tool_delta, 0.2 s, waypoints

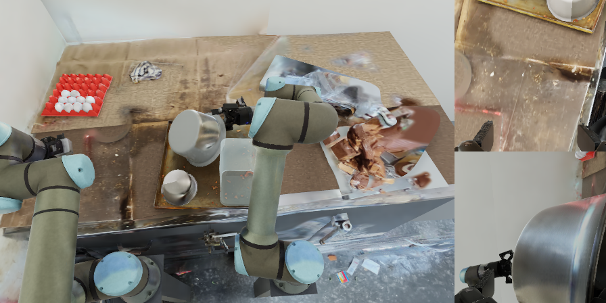R -76 857 663, -95 -16 -26, -16 99 -5, 88. L -510 746 391, -1 97 26, 32 25 -92, 87. Camera 1051, -1 86 51, 100 1 0

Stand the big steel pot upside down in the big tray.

R499520484488500500499 L500500500500500500501
